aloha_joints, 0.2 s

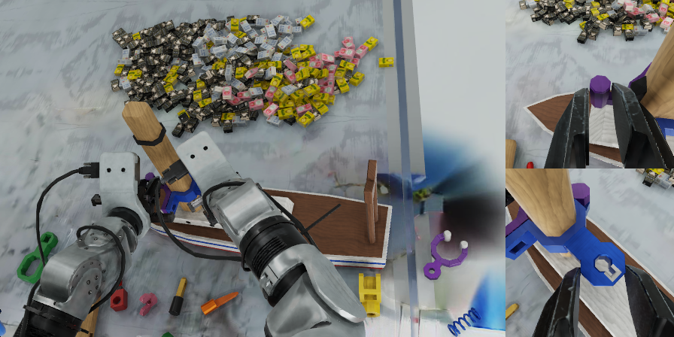R joints -49 -4 36 33 28 38 2, 366 42 103, 54 46 -70, 65 -76 0, 30. L joints -17 12 -10 2 -16 32 19, 374 145 114, 87 8 -48, 6 -100 -6, 14. Camera 0 -198 717, 53 25 -81, 14 -97 -21
[-0.292, 0.203, -0.175, 0.037, -0.271, 0.564, 0.333, 0.17, -0.849, -0.069, 0.635, 0.584, 0.482, 0.672, 0.032, 0.36]

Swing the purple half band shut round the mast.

[-0.292, 0.202, -0.175, 0.037, -0.271, 0.565, 0.336, 0.33, -0.849, -0.069, 0.635, 0.584, 0.482, 0.672, 0.032, 0.00]
